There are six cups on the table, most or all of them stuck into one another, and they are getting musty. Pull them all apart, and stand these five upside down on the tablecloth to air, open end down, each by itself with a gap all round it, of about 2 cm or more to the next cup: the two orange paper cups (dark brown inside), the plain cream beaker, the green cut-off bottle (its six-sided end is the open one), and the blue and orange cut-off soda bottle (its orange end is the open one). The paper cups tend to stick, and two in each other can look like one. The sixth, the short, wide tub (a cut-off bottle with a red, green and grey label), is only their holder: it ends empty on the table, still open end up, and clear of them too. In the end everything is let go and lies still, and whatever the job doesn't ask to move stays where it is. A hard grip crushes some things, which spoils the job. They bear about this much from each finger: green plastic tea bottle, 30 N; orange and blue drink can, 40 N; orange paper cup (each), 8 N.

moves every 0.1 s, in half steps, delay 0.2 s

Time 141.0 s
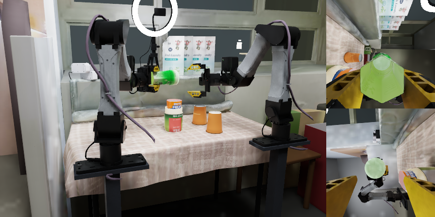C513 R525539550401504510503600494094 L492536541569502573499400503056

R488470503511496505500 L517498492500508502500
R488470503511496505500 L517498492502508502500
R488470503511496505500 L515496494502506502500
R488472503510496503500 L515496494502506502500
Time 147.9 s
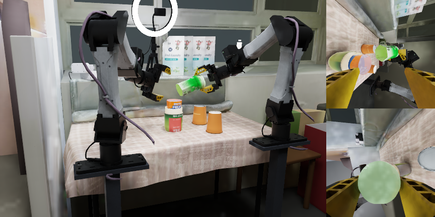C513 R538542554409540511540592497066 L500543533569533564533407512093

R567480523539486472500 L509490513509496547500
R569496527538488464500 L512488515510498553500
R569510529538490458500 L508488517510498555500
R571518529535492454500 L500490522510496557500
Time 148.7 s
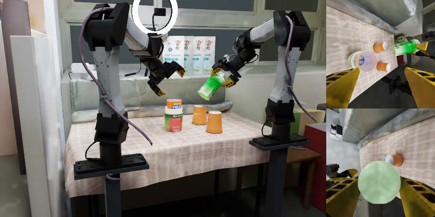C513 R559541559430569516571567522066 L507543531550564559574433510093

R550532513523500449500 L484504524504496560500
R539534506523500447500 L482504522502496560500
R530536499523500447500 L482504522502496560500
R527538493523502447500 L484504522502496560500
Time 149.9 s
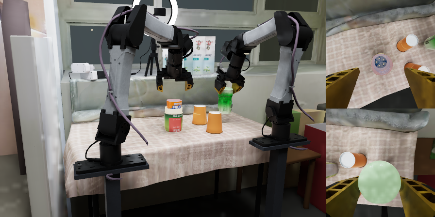C513 R571557562483591539593502536066 L508549533499584554600497507093

R505536491 L491534511501496510500
R505540489494502499500 L489540507497496510500
R505540489494502497500 L486548503495494513500
R505536489494502499500 L486550501493494513500
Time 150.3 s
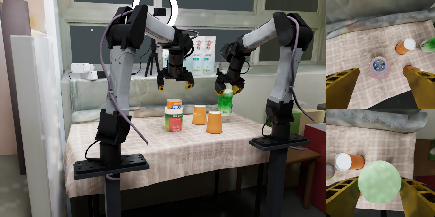C513 R571559563484590540593500536066 L510548535500582557600495507093

R507530487494502499500 L484546500493494513500
R507524487 L484540498495494511500
R505522487 L484536498495496511500
R505522487 L483534496495496511500
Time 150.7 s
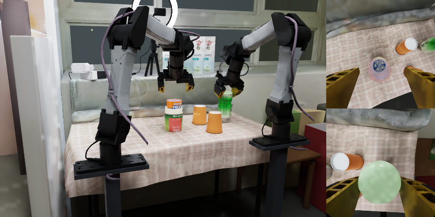C513 R570561563485591540593500536066 L510550536500582557600496507093

R507522487 L483532496495494511500
R505522487 L484532498495494511500
R507522487 L484532498495494511500
R507522487 L484532498495494511500
R507522487 L484532498495494511500
R505522487 L484532498495494511500
R507522487 L485530495497496508500
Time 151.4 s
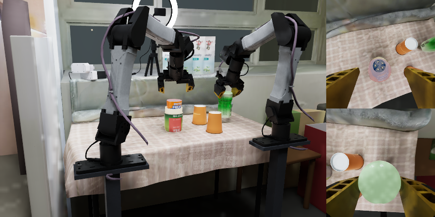C513 R570561563485591540593500536066 L510551536499582557600496507093

R505516489 L490520497497496506500
R503514492 L496506500
R503514492 L498500502
R503514492
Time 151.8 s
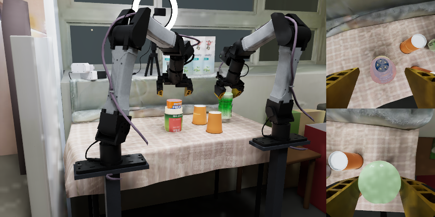C513 R571562563485591539593500536066 L508555535495583555600501508093

R503514492
R503512492 L500496502
R503512492 L500496502
R503508494 L500496502
R502508496
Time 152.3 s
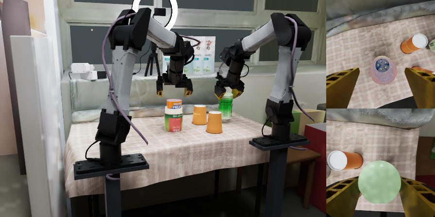C513 R571563562485591538593500536066 L508555536494583555600501508093

R502508496
R502508496 L502496502
R504508496 L502496502
R502508496 L502496502
R502506496 L502494502
R502504496 L502494502
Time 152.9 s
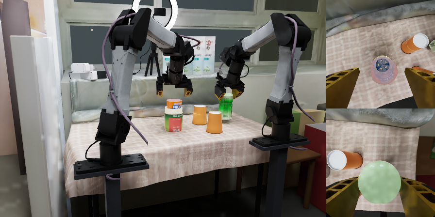C513 R571563562486591538593500536066 L508555535494584555600501509093

R502504496 L502494502
R502516496 L506508501
R502526496 L510524499
R502532496 L510546499
R502534496 L503570494
R504524496 L497566490
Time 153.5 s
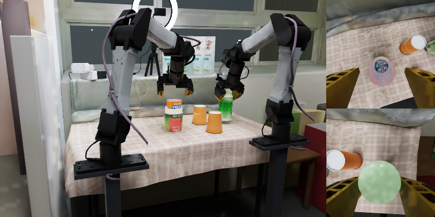C513 R571565562485591539593500536066 L509556536495582556600500509093

R503516494 L495550490
R502508496 L495524492
R502506496 L498512496
R502506496 L497510494
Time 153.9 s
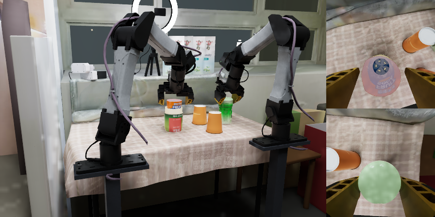C513 R571568562486591538593500536066 L509564536494583555600501509093

R502506496 L498510496
R502506496 L498510496
R502506496 L498510496
R502506496498502500528 L497510494500500500467
R502506496498502500528 L498510496500500500467
R502502498500502500515 L497506494500500500484
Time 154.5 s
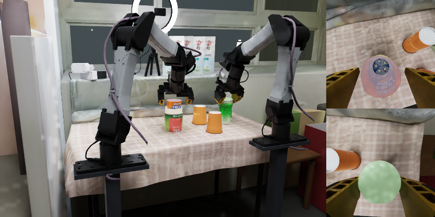C513 R571569562486591538593500536073 L509564536495583555600501509085

L498504496
L498504496
R500496502 L498504496
R493448515509502505500 L505466506506502495500
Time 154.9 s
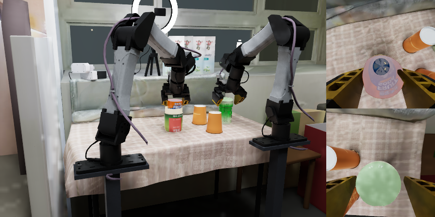C513 R571570561486592537593500536093 L509565536495583556600500509063

R489402525517502508500 L512428515513502491500
R487392528519502508500 L512424515513502491500
R487398528519502510500 L512420515513502491500
R493428515511502507500 L509426513513502491500
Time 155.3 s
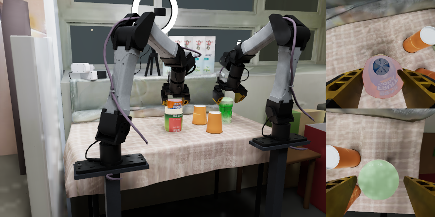C513 R571565562486591538593500536093 L509565536494583555600501509063

R495448509506500503500 L509430511513502491500
R495450511509500505500 L509432511513500491500
R495448511509500505500 L509432511511500491500
R495448509509500505500 L509430511513502491500
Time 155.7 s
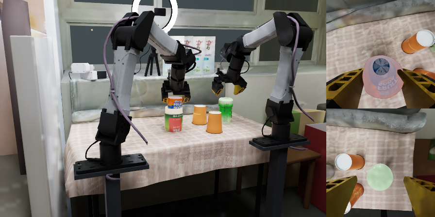C513 R571557563485590541594500535093 L509562536494583556600501509063

R495444509509500505500 L509432511513502491500
R495450511511500505500 L509436511513502491500
R495456511511500505500 L509438511513502491500
R495462509509500505500 L509440511511502491500
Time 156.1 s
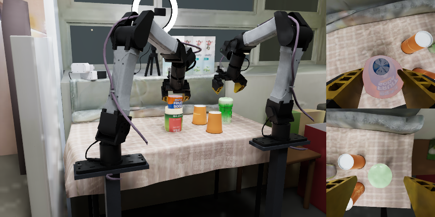C513 R571555563485590540594500535093 L509561536494583556600500509063

R495464509509500505500 L509440509511502491500
R495462509509500505500 L509440511513502491500
R495464509509500505500 L507442511513502491500
R495462509509500505500 L507442509511502491500
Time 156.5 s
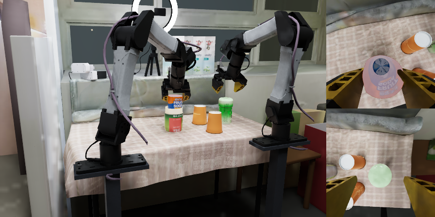C513 R571555563485590541594500535093 L509560536494583556600500509063

R495462509509500505500 L507442509511502491500
R495462509509500505500 L507442509513500491500
R495464509509500505500 L509442509513502491500
R495464509509500505500 L507442509511502491500
R495470509506500503500 L507442509511502493500
R497478506 L507442511511502491500
R497480506 L509442511513502491500
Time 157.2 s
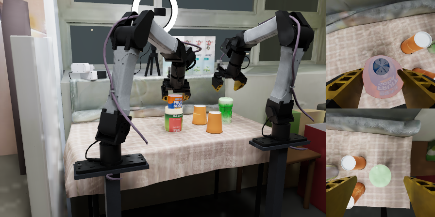C513 R571553563484589542594500535094 L509560536494583556600501509063

R496482504 L509444511513500491500
R496482504 L507444509511500491500
R496482504 L509444511511502491500
R497482506 L509444511513502491500
R497482506 L509444511513502491500
R496486504 L507444509511502493500
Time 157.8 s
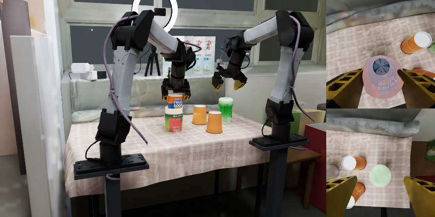C513 R570552564484589542594500535094 L509560536494583556600500509063

R498490502 L507444509511502493500
R498490502 L507444511513500491500
R498490502 L509444511513500491500
R498490502 L507444509511502491500
R498490502 L507444509511502491500
R498490502 L509444511511502491500
R498492502 L509444511513502491500
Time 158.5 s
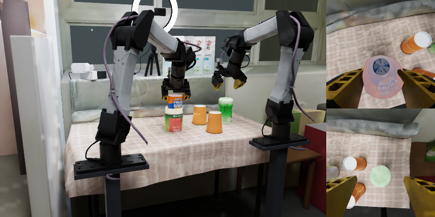C513 R570551564484589543594500535094 L509560536494583556600500509063

R498496500 L509444511513502491500
L507444509511502493500
L507444509511502493500
R485480493497500510500 L507422509511502491500
R470464485492500519500 L507398507513500491500
R448462479487498531500 L507380509515500490500
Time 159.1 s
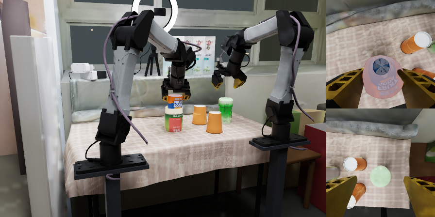C513 R570550564483589543594500535094 L509560536494583555600501509063

R429472475484496542500 L507372509515502488500
R422486470479496546500 L505366508515502488500
R420490466475498547500 L505366506515502490500
R424492470475498549500 L503370506515502488500
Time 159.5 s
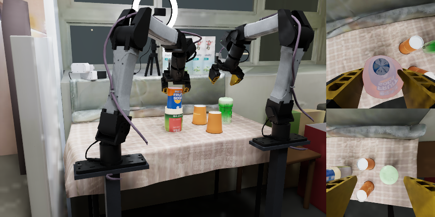C513 R564545562472588539593514535094 L509550536494584555600501509063

R431494475475498549500 L502376504515500488500
R443502476473498549500 L485386506514500480500
R455512473469496547500 L469396509515498472500
R460518468467496550500 L462418504512500463500
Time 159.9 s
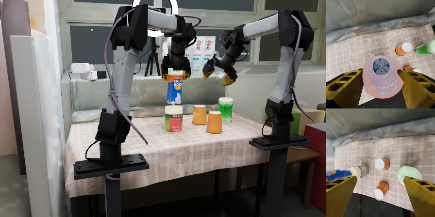C513 R554542559452582532586538533094 L509536536495582557600499509063

R467514471467496552500 L454426505513498454500
R467508471467496552500 L466452498513500448500
R469502469469496549500 L479486488507500449500
R469498469469496549500 L488508485503502447500
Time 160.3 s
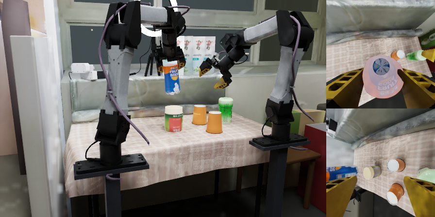C513 R547542557432570523573561529094 L504527539506578563598482512063

R473498469469498549500 L490512485500502446500
R475498468467498550500 L488500485502500443500
R478502466465496548500 L490490485504500445500
R483504468465496546500 L492482485508500443500
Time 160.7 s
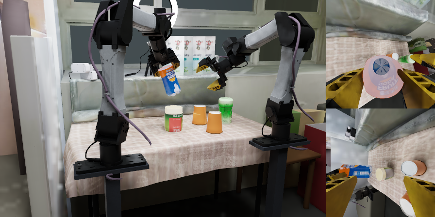C513 R541539556416552518555580525094 L500531539522572566590459514063

R487508469462496544500 L492480485510500441500
R493510471460494544500 L490484485508500443500
R495514472458494543500 L492488483506502443500
R495522472454494541500 L494492483506502443500
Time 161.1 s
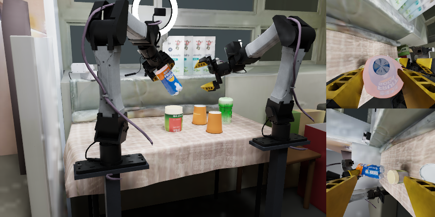C513 R536536555405528515531593521094 L497532540537560571576436514063

R491536475448492538500 L494494483508502443500
R471544477446492524500 L494496483506502443500
R458546480447494510500 L494494481505502447500
R462538482460496502500 L496490480500504460500
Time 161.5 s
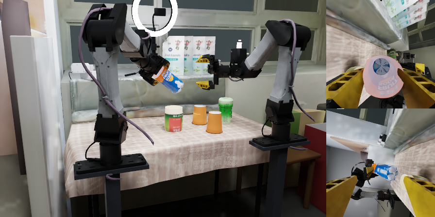C513 R534531554401502512504598518094 L496534541548542577555417511063

R469528491476502499500 L496488482500504466500
R472524499486504497500 L495482486507504467500
R472522501492504497500 L493486487507502469500
R475518507494504497500 L493494487501502474500
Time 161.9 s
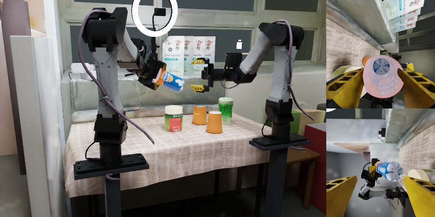C513 R527533550400500507500600502094 L495535541554530579537408510063

R481512510496506498500 L495494488500504480500
R489510509 L491498493501504476500
R495514509 L489502495505502469500
R497514508 L489514493499502470500
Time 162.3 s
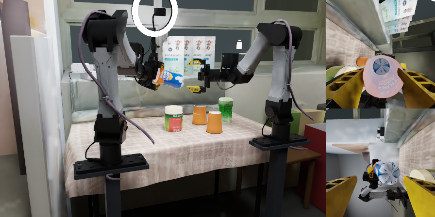C513 R524534549400500507500600500094 L494534540556520580525403506063

R497514506 L489524493495502468500
R497514506 L487518495498502464500
R497514506 L489514495497502472500
R498510504 L491518495492504483500
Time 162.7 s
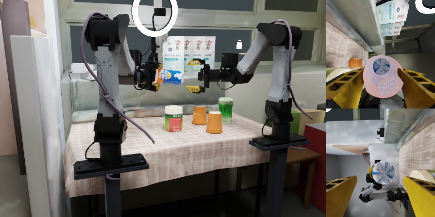C513 R524534550400501508501600499094 L493534540557506582510400500063

R498506502 L495508494495504490500
R498506502 L495498494
R498506502 L495500494
R498506502 L495500494
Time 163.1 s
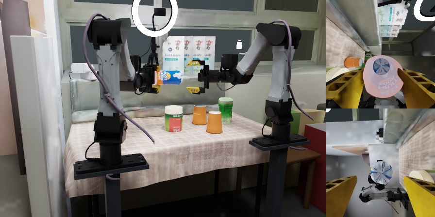C513 R523535550400501509501600498094 L492536540556502583500400502063

R498506502 L496500496
R498506502 L496498496
R500504502 L496498496
L496498496
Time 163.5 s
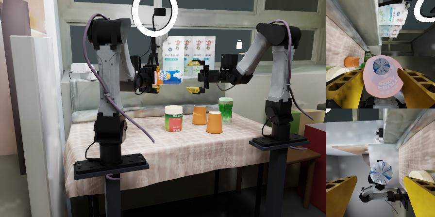C513 R523535550400501509501600498094 L492537540556502583499400503063

L496498496
L495498494
L496498496
L500498496
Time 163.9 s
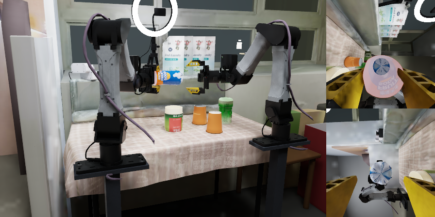C513 R523536550400501509501600498094 L492536540557502582499400503063

hold
hold
hold
hold
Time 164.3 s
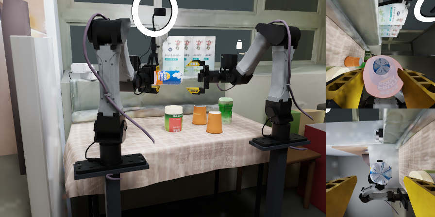C513 R523536550400501509501600498094 L492537540557502582499400503063

hold
hold
hold
hold
hold
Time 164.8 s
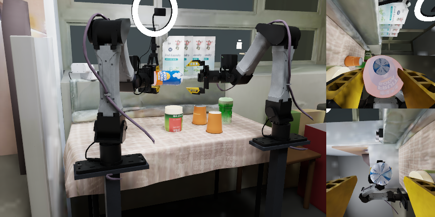C513 R523536550400501509501600498094 L492537540558502582499400503063

R481502494
R463502488502498498500
R438500480502498496500
R425494480504500496500
R436494487506502495500
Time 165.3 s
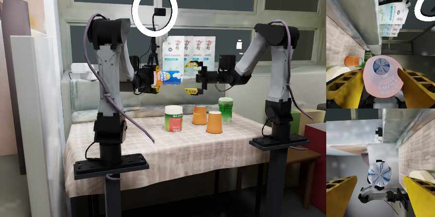C513 R520536549400502508502600498094 L492537540558502582499400503063

R453498493504504496500
R476498502504506498500
R486498503
R492498505
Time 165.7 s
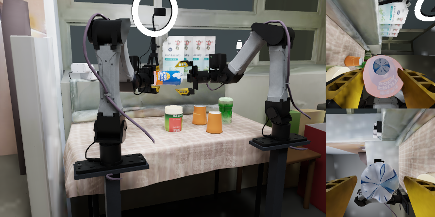C513 R510536545400505507504600499094 L492537540558502582499400503063

R494496501
R494496499500500500468
R494496499500500500468
R494496497500498500484
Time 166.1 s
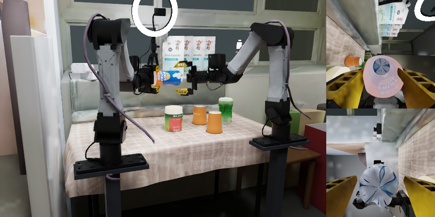C513 R510537546400505509505600500085 L492537540558502582499400503063

R496496496
R496496496
R496496496
R496496496 L500498500500500500531
R496496496 L500498500500500500531
